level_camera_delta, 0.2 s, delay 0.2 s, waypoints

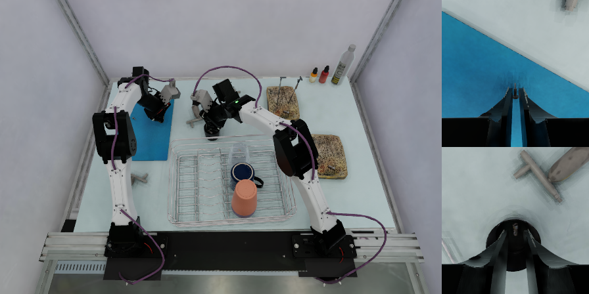R -73 889 630, -67 69 26, 36 -1 93, 17. L -273 919 687, 40 89 22, 50 -1 -87, 6. Camera 952, -2 86 51, 100 3 0

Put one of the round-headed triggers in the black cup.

R501508497497501499499 L498484499499500500494
